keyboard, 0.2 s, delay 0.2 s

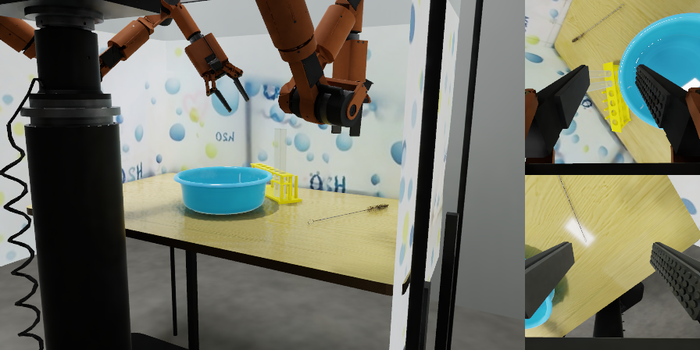R 177 88 925, -2 100 -2, 30 -2 -95, 73. L -67 28 1170, 55 83 -12, -83 51 -25, 47. Camera 308, 0 19 98, 100 0 0

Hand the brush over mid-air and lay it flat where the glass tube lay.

L> a19 r7 s4 i4 e2 j1
